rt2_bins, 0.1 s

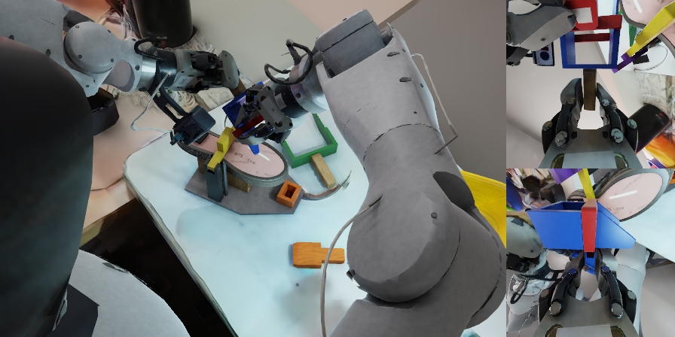R 460 59 273, -20 59 -79, -28 -80 -53, 16. L 531 128 285, 67 -57 -48, -15 53 -84, 22. Camera 16 -229 986, 46 28 -84, 52 -85 0

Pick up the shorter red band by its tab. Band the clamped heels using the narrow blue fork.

0 128 128 128 128 128 128 178 128 128 128 128 128 128 255
